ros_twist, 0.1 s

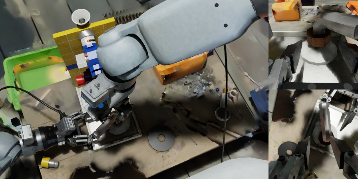R 357 -18 171, -7 15 -99, 93 36 -1, 34. L 388 10 63, -3 -97 -26, -100 3 1, 57. Camera 100 30 984, 35 -15 -92, -39 -92 0

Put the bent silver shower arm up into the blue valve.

right_twist: {linear: {x: 0.007, y: 0.035, z: -0.045}, angular: {x: -0.24, y: -0.12, z: 0.25}}
right_gripper: {position: 0.033}
left_twist: {linear: {x: 0.000, y: 0.000, z: 0.000}, angular: {x: 0.00, y: 0.00, z: 0.00}}
left_gripper: {position: 0.056}
